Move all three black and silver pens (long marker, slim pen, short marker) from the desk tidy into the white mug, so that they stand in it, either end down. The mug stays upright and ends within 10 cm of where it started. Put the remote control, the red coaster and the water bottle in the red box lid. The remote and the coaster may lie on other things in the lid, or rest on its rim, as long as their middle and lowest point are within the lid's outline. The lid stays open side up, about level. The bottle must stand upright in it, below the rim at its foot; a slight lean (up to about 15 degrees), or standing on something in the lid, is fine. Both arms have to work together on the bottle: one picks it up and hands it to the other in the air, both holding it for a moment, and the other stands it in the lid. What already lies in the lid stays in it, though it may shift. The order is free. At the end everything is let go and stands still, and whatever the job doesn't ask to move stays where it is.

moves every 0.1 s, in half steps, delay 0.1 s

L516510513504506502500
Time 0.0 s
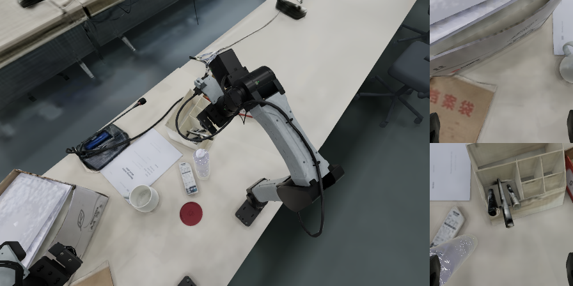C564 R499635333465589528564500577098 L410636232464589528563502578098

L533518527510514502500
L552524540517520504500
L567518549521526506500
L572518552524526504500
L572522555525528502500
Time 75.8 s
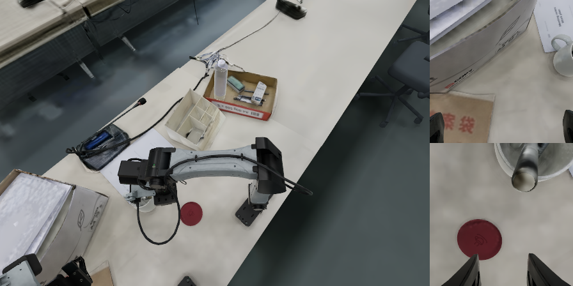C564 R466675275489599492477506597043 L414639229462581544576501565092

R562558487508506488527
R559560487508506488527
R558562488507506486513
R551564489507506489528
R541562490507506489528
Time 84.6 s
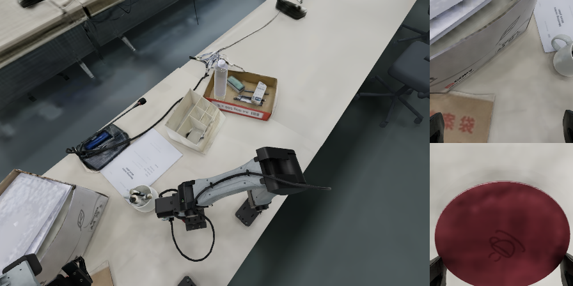C564 R486699267501600499482501598089 L414639229462581544576501565092

R525488552503518503490
R535486564504522502490
R550496570506524498490
R556504573506524495490
R557504575506526495490
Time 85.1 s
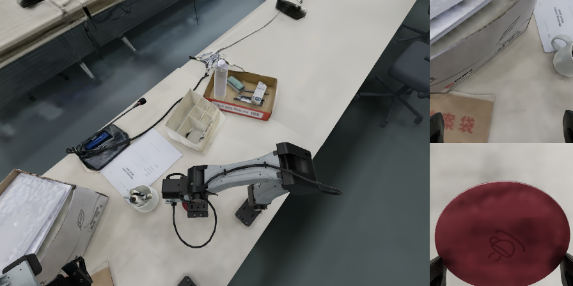C564 R489694278495600499497501600089 L414639229462581544576501565092

R556502576507524496490
R557504578507524496490
R557504578508524494490
R557504575506522492490
R557504572506522492490
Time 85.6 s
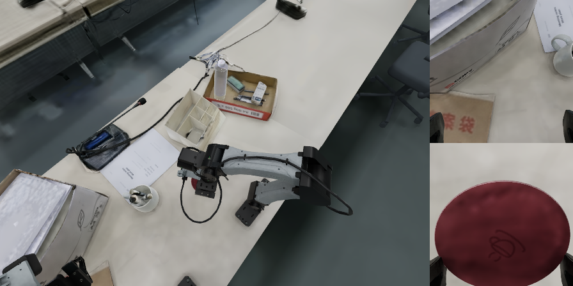C564 R496690295492600503520499598089 L414639229462581544576501565092

R555502572506522495490
R553500573506522495490
R552500571503522495490
R549496571505520496490
R543490574504520499490
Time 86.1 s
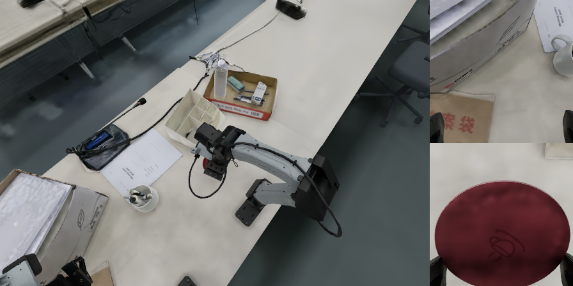C564 R506688311493600507540497591089 L414639229462581544576501565092

R539486575504520499490
R536488574503520497490
R536494574502520499490
R537496573502522499490
R537496573500522500490
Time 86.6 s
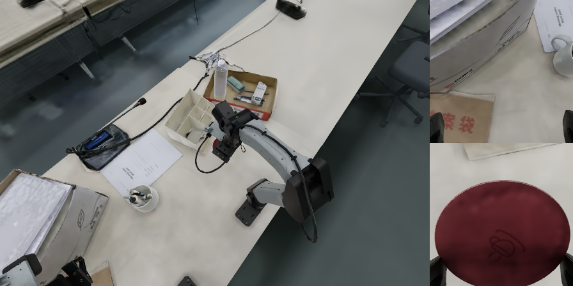C564 R515684329494599512559494580089 L414639229462581544576501565092

R533496577501524502490
R532498580501524504490
R531500578501524504490
R531502578501524504490
R531504581501524504490
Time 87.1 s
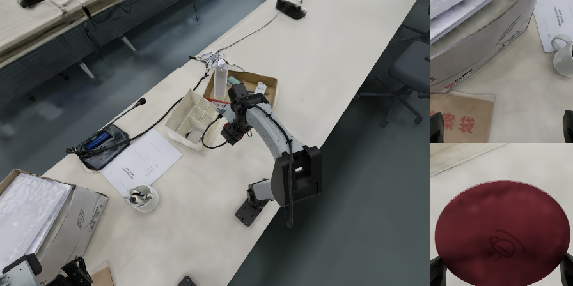C564 R523681345495599515574494567089 L414639229462581544576501565092

R531506581501526504490
R534508581501528504490
R532510580501528504490
R534510581501530504490
R534512581502532506490
